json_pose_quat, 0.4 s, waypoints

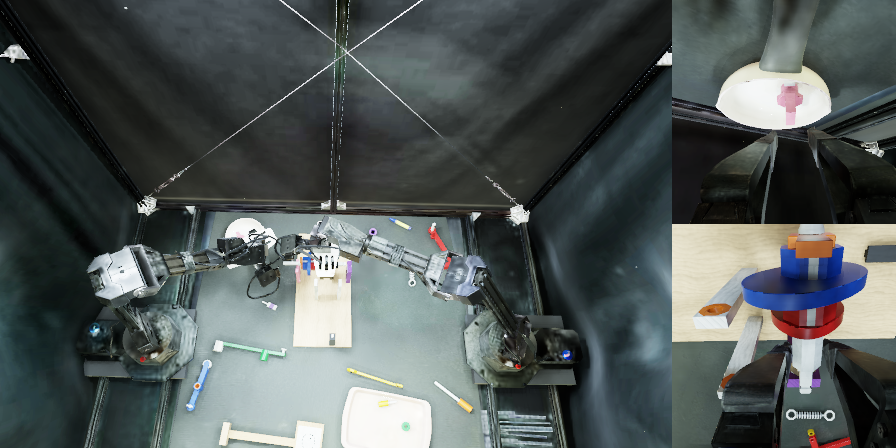R 200 11 132, 0 -1 -100, 100 1 0, 22. L 283 259 78, 46 32 -83, -58 81 0, 24. Camera -218 11 1249, 43 -1 -90, 2 -100 2
{"right": {"position": [0.200, 0.011, 0.132], "rotation": [0.001, 0.703, 0.711, -0.004], "gripper": 0.022}, "left": {"position": [0.283, 0.259, 0.078], "rotation": [0.280, -0.293, 0.910, 0.088], "gripper": 0.024}}

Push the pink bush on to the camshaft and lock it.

{"right": {"position": [0.201, 0.010, 0.116], "rotation": [0.000, 0.703, 0.711, -0.004], "gripper": 0.000}, "left": {"position": [0.282, 0.259, 0.078]}}
